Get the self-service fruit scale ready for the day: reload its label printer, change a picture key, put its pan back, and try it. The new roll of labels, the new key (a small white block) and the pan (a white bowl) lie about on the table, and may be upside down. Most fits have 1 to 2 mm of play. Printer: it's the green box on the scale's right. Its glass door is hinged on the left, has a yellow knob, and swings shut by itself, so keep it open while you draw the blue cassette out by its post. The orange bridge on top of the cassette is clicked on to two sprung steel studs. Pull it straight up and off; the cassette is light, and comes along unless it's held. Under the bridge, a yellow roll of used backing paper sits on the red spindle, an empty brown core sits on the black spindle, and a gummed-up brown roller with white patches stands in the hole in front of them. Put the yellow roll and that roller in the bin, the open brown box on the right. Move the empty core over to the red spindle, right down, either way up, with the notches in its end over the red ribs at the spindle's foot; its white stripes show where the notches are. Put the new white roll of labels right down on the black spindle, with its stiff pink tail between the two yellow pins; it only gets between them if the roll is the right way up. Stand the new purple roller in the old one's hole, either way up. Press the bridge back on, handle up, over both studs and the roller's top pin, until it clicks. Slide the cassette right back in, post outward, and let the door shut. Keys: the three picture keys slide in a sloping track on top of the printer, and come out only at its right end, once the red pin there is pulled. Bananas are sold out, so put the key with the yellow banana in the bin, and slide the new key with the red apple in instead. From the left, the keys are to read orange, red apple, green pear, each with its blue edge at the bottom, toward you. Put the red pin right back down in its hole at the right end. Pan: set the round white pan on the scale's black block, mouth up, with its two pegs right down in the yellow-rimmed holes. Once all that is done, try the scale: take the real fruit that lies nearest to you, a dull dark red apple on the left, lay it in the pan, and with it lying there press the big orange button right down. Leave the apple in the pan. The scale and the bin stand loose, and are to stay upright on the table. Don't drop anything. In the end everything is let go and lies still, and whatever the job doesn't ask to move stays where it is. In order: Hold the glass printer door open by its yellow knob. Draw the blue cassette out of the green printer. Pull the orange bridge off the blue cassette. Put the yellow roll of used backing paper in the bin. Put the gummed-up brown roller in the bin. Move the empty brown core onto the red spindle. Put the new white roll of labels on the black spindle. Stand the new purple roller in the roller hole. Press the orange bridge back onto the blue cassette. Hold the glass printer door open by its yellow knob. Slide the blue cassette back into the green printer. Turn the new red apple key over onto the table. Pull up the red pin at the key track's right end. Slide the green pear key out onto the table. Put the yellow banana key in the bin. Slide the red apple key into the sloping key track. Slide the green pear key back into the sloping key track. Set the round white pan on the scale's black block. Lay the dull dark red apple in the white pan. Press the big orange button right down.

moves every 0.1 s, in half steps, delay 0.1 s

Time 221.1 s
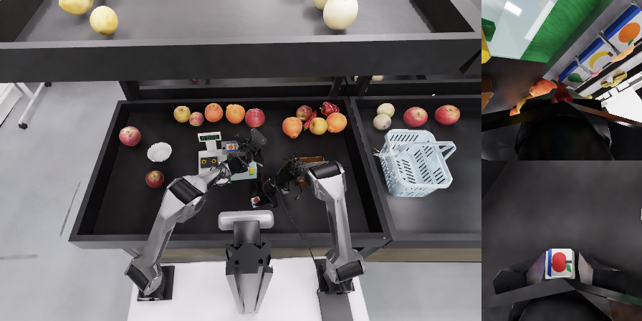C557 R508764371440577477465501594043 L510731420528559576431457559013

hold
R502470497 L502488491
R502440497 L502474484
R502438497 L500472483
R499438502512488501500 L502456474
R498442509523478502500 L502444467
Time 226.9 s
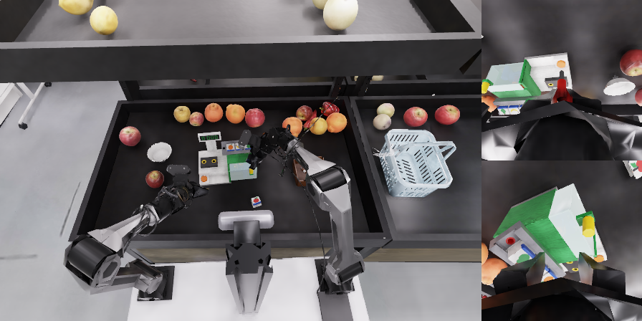C557 R502730404460588525470513406043 L450721366505578562400502507013

R491464566550466487500
R491466566550468487500
R490466563546474489500
R491464558542480491500
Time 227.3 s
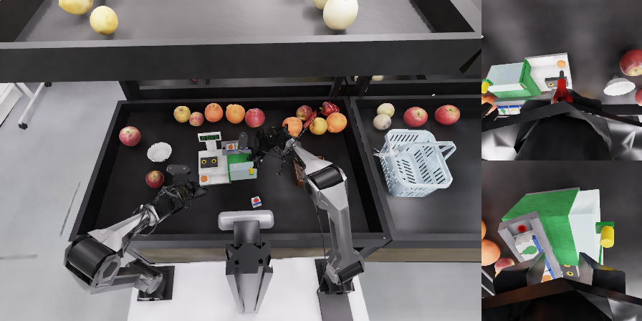C557 R502731408461587529492528404043 L450721366505578562400502507013

R491462558540480493500
R491462558540480493500
R491462558540480493500
R492460554535488496500
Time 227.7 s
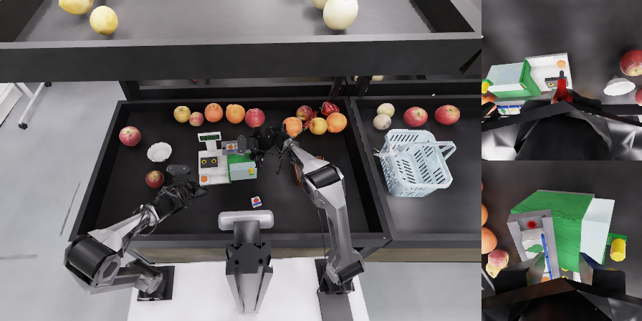C557 R502732411462587531507536407043 L450721366505578562400502507013

R491458548530494500500
R492454544526500505500
R493454542525502506500
R494454541525504506500
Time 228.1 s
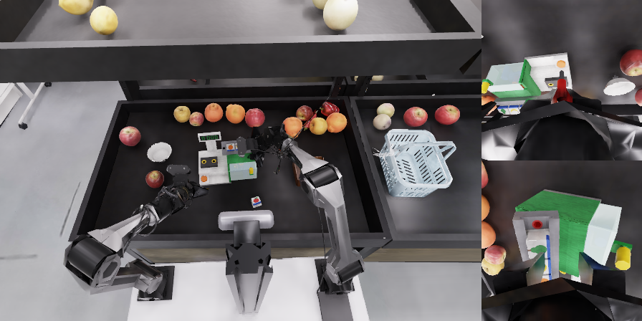C557 R501733411463587532512538408043 L450721366505578562400502507013

R494454541525504506500
R494458535521504506500
R495464526516502505500
R497470518512502504500
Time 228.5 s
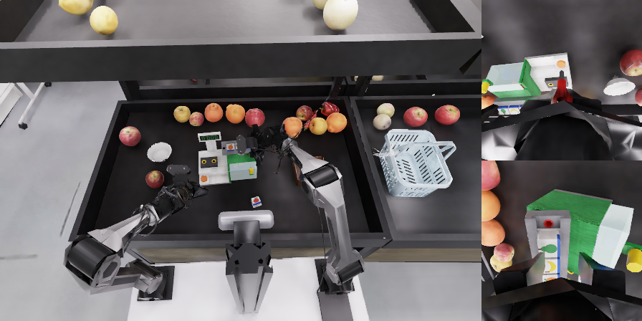C557 R501730415462584538510545411043 L450721366505578562400502507013

R497480510508502503500
R499490504
hold
hold
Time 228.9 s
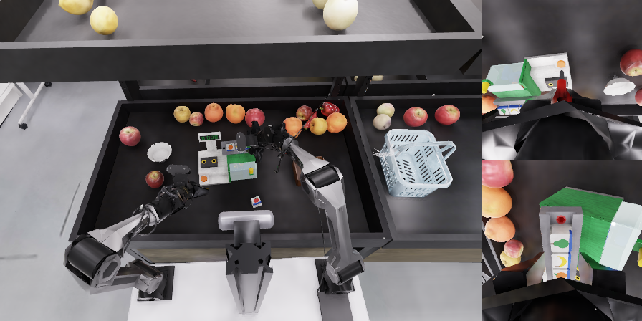C557 R500727417461582541509548413043 L450721366505578562400502507013

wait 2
R501514506
R499524512
R499528514
R499528512
R497528510
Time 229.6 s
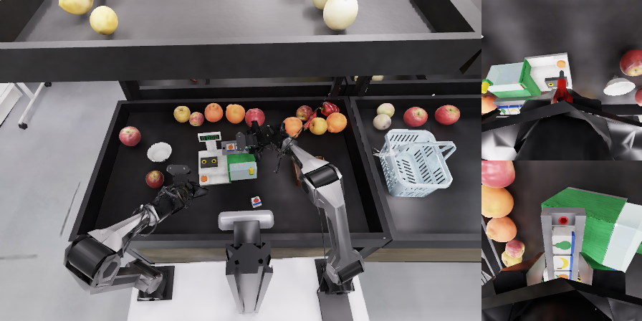C557 R500729418461582542509549413043 L450721366505578562400502507013

R497526510
R499526512
R499526512
R500526513
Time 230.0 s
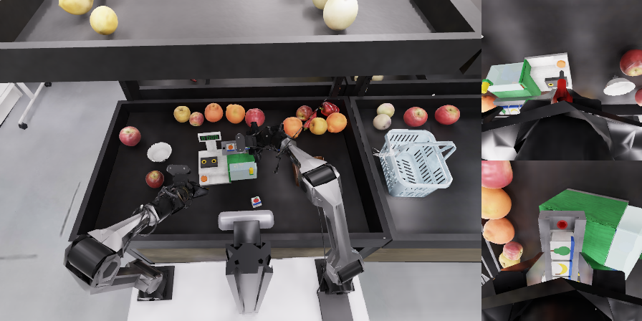C557 R500732419461582542510549413043 L450721366505578562400502507013

R500524513
R503518510
R502514507
R504510505
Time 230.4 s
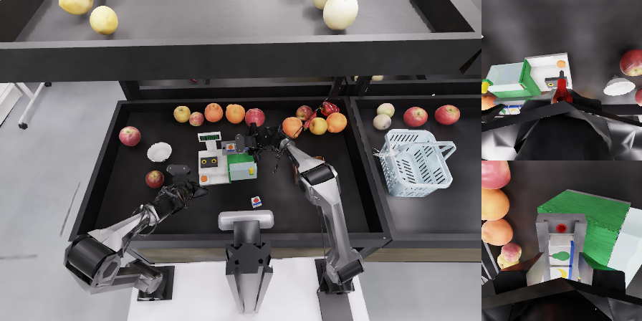C557 R499734420461582542510549413043 L450721366505578562400502507013

R504510505
R504510505
R504510505
R502508504
R503506502
hold
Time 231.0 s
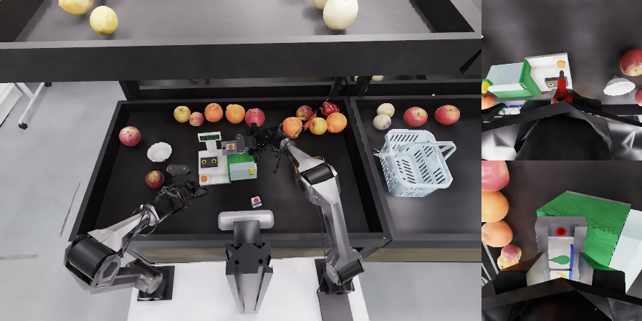C557 R500735420461582541510548413043 L450721366505578562400502507013

hold
hold
R498500499500500500495
R498500499500500500495
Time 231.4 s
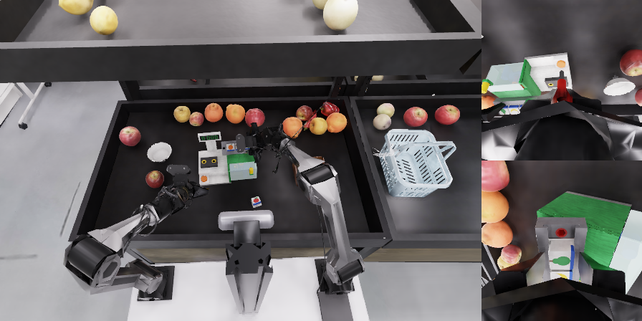C557 R500735421461582541509548413041 L450721366505578562400502507013

R500500500500500500492
R498500499498500499492
R498500499500500500492
R500500497500500500492
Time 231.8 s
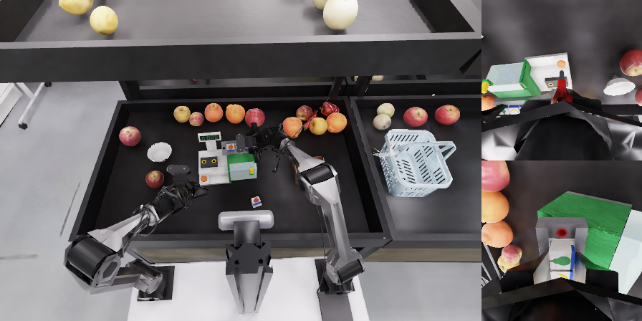C557 R500735421461582542509549413032 L450721366505578562400502507013

R500502497498500499492
R500502497498500499492
R500502497498500499495
R500500497500500500506
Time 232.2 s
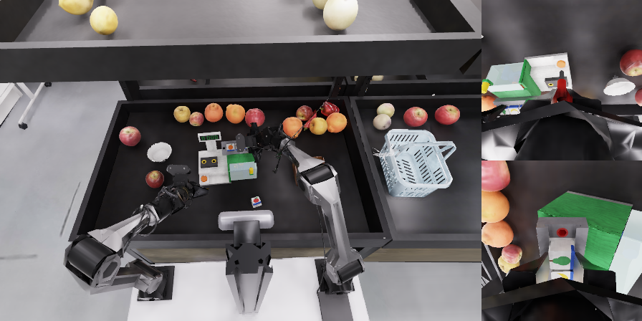C557 R500735421461582542509549413029 L450721366505578562400502507013

hold
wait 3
R524502501
R548502503
R565500506
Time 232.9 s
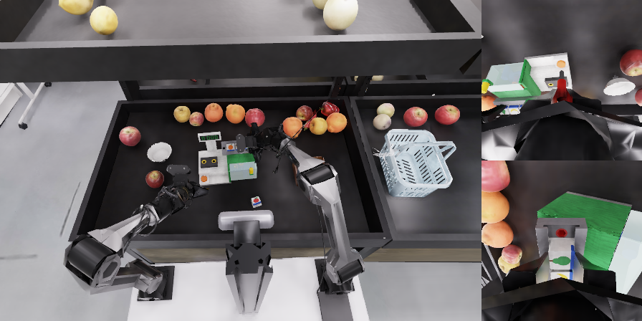C557 R501735421461582542509549413029 L450721366505578562400502507013

R576500509
R580500507498500499500
R581500508
R586502505
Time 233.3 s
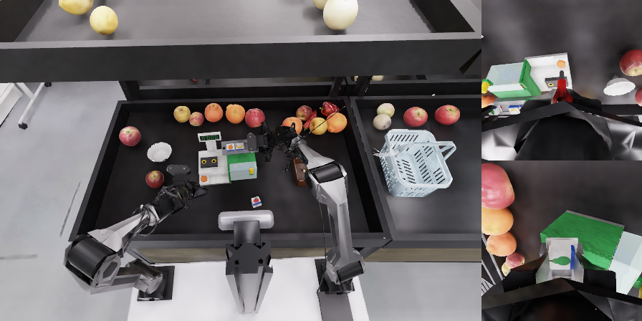C557 R513735422461582542509549413030 L450721366505578562400502507013

R592504501496498499500
R563498500
R532510471487498500500
R508524443480498500500
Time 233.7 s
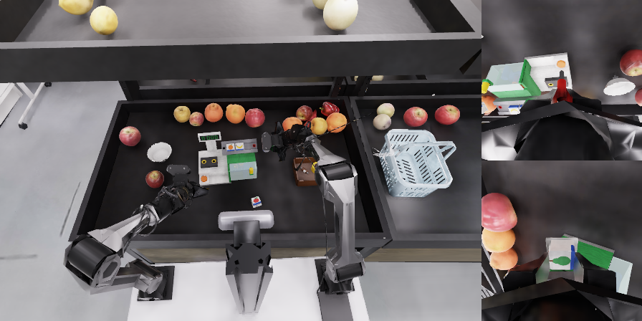C557 R526736423463583541508547412030 L450721366505578562400502507013

R499538422473496500500
R496528439479496502500
R494530438476498502500
R493534430474498501500
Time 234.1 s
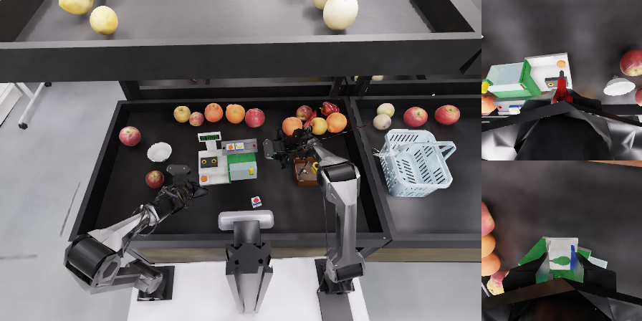C557 R527741413464587532510538408030 L450721366505578562400502507013

R492542417469498502500
R492534434474498501500
R492534431472498501500
R492538424469498502500
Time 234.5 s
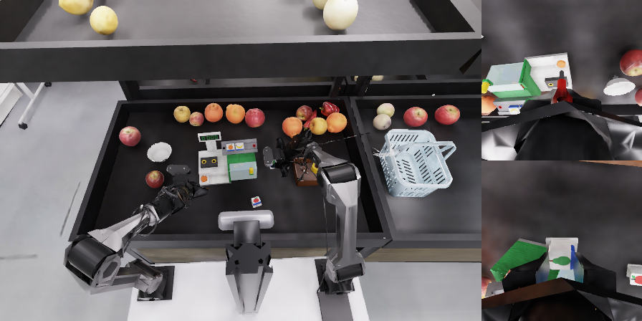C557 R527746405465591523510528405030 L450721366505578562400502507013

R494548408464498501500
R494538425470498500500
R493538422470498500500
R491538418469498502500
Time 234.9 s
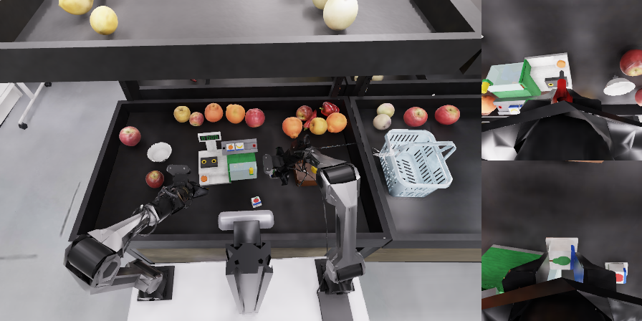C557 R527752396466593513510518402030 L450721366505578562400502507013

R493544412466498499500
R494540418467498500500
R493540432472498501500
R494542441474498501500
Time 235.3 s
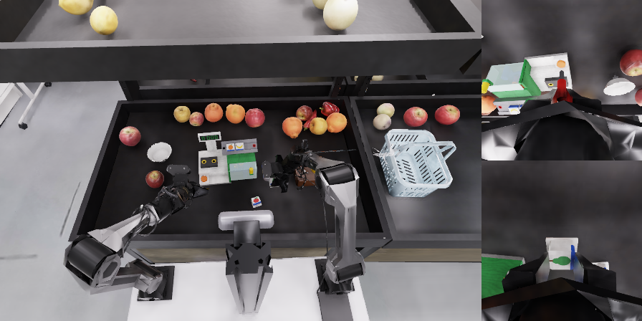C557 R526755388467594506509509401030 L450721366505578562400502507013

R494542448476496502500
R497544450478496503500
R496538455480496503500
R497536460482496501500
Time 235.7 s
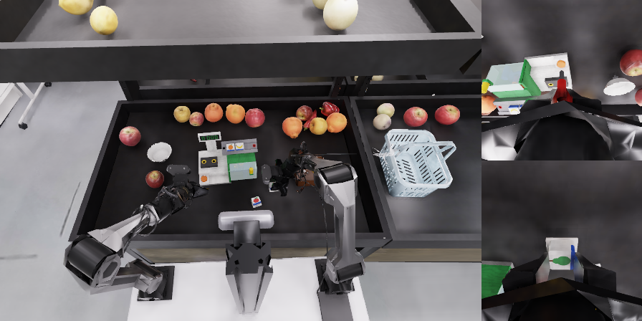C557 R526759384467594502509505400030 L450721366505578562400502507013

R496536465484496501500
R498538466484496501500
R497540468484496501500
R498538466483496502500
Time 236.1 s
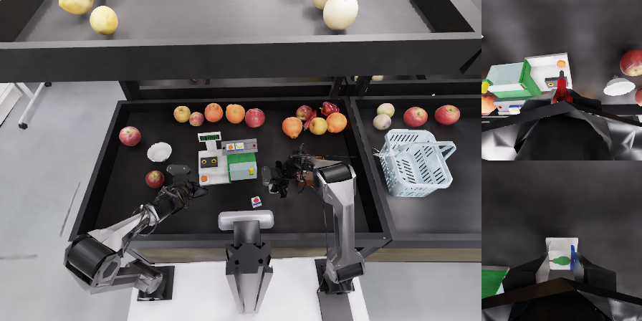C557 R526762384467594502508505400030 L450721366505578562400502507013

R496530465483494502500
R496524465484494501500
R498520466484494501500
R498520466486496502500
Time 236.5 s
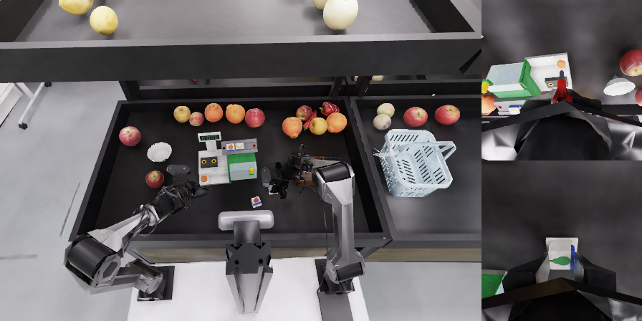C557 R526763384467594501508504400030 L450721366505578562400502507013

R498520466484496501500
R497516470486496502500
R498510476489496502500
R498504486493498502500
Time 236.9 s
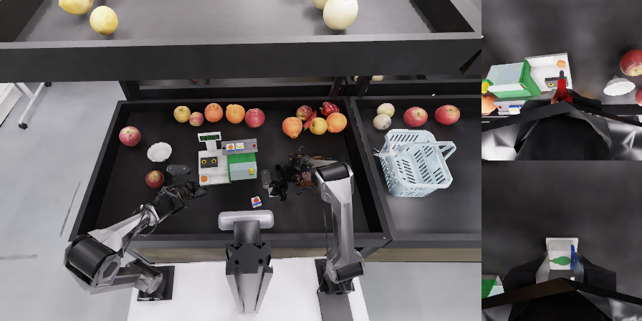C557 R526765381467594496510500400030 L450721366505578562400502507013

R499502492
R499500494
hold
hold
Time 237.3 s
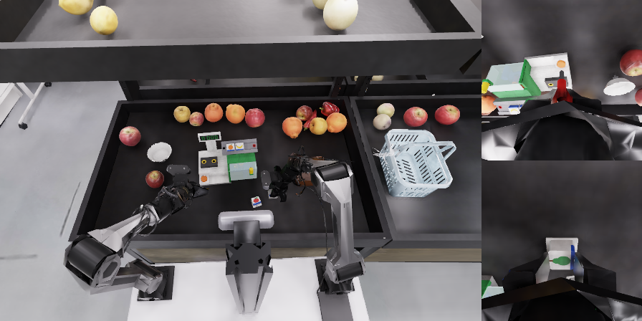C557 R526765380466594495510499401030 L450721366505578562400502507013

hold
R501500498498500499514
R501500498498500499514
R500500500500500500509
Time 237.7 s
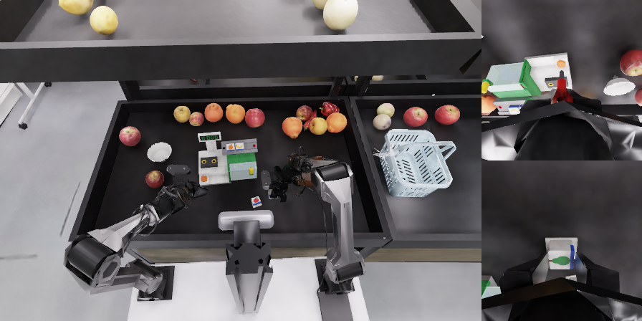C557 R525765380466594495510498401038 L450721366505578562400502506013

hold
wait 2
R500470503
R500440503
R486410519507500500500
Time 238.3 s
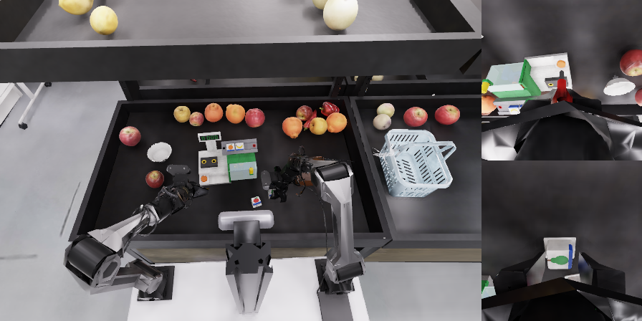C557 R526764380466594494511497401043 L450721366505578562400502506013

R471390536514500501500
R455386554523500502500
R446386559528500503500
R440390567530500503500
